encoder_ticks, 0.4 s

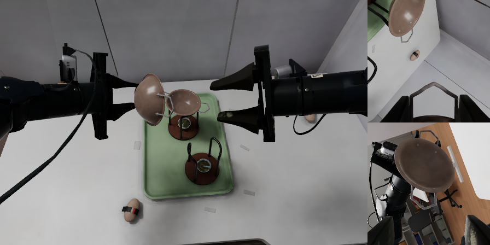R joints 14 69 -59 69 58 22, 247 -59 375, 25 91 -34, -37 -23 -90, 56. L joints -9 80 -57 -66 45 -31, 339 107 300, 46 -73 -50, 63 -13 76, 37. Camera -10 24 699, 56 -4 -83, -8 -100 0
2204,2833,1379,2832,2710,2295,56,1949,2962,1394,1302,2563,1700,37

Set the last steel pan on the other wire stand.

2363,2781,1423,2834,2486,2618,58,1935,2947,1396,1286,2540,1655,15
